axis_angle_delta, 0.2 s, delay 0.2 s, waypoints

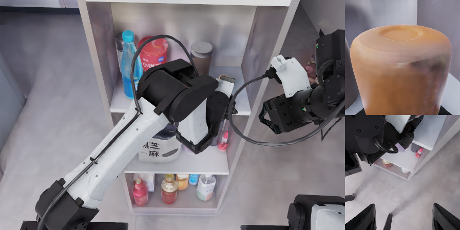R 235 -189 -162, 54 21 -82, 42 -90 4, 55. L 475 -129 -336, 94 -32 -14, -33 -94 -3, 34. Camera -156 36 283, 65 -1 -76, 1 -100 2

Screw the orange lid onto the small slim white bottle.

right position: 0.0 0.0 0.0; rotation: -0.60 -0.69 -0.42 0.3; gripper: 5.5
left position: 0.4 0.8 -0.5; rotation: -0.22 -0.06 0.97 4.4; gripper: 1.9
